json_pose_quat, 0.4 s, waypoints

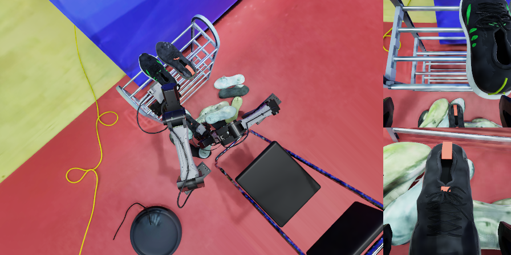R 208 65 159, 72 8 -69, 13 -99 1, 98. L 431 122 664, 66 1 -75, 2 -100 0, 97. Camera 193 150 1432, 4 -4 -100, -70 -72 0
{"right": {"position": [0.208, 0.065, 0.159], "rotation": [0.019, -0.917, -0.060, -0.393], "gripper": 0.098}, "left": {"position": [0.431, 0.122, 0.664], "rotation": [0.004, -0.936, -0.007, -0.352], "gripper": 0.097}}

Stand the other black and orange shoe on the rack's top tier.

{"right": {"position": [0.289, 0.075, 0.090], "rotation": [0.017, -0.920, -0.062, -0.387]}, "left": {"rotation": [0.003, -0.936, -0.007, -0.352], "gripper": 0.098}}
